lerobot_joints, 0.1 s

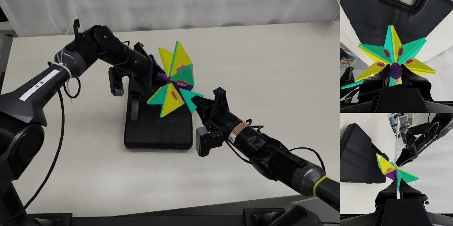R joints 31 72 -24 -14 -26 -72, 294 -99 220, 76 57 -31, 32 9 94, 4. L joints -24 115 -95 -40 57 -109, 389 -7 189, 11 -64 -76, 98 19 -3, 26. Camera -4 2 762, 44 -5 -90, -3 -100 4
{"right_j1.pos": 30.9, "right_j2.pos": 72.3, "right_j3.pos": -23.7, "right_j4.pos": -13.7, "right_j5.pos": -25.7, "right_j6.pos": -72.2, "right_grip.pos": 4, "left_j1.pos": -24.4, "left_j2.pos": 115.2, "left_j3.pos": -94.6, "left_j4.pos": -40.2, "left_j5.pos": 56.5, "left_j6.pos": -108.9, "left_grip.pos": 26}

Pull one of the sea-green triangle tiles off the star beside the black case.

{"right_j1.pos": 27.0, "right_j2.pos": 61.5, "right_j3.pos": -14.3, "right_j4.pos": -14.2, "right_j5.pos": -26.7, "right_j6.pos": -71.7, "right_grip.pos": 0, "left_j1.pos": -24.4, "left_j2.pos": 115.6, "left_j3.pos": -94.9, "left_j4.pos": -39.7, "left_j5.pos": 56.5, "left_j6.pos": -109.2, "left_grip.pos": 0}
